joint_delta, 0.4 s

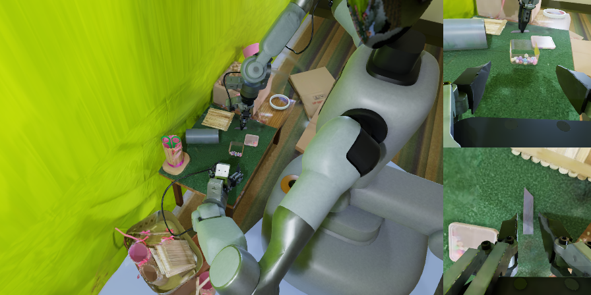R joints 42 52 -106 107 134 -31 35, 402 -154 13, 9 5 -99, 45 -89 -1, 22. L joints 25 -22 53 -99 -47 -24 27, 345 76 60, 25 -92 -31, -97 -26 0, 70. Camera 21 735 1042, 30 -56 -77, -88 -47 0

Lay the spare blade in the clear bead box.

R499505495495501505497499 L500500500500500500500501
